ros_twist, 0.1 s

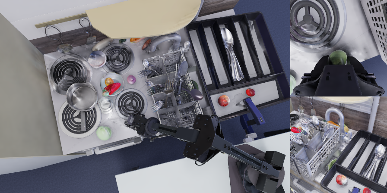R 237 291 16, 0 0 -100, -48 -87 0, 36. Camera 148 301 995, 19 -6 -98, -30 -95 0

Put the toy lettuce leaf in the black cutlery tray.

twist: {linear: {x: 0.011, y: 0.012, z: 0.070}, angular: {x: 0.01, y: -0.03, z: 0.00}}
gripper: {position: 0.000}
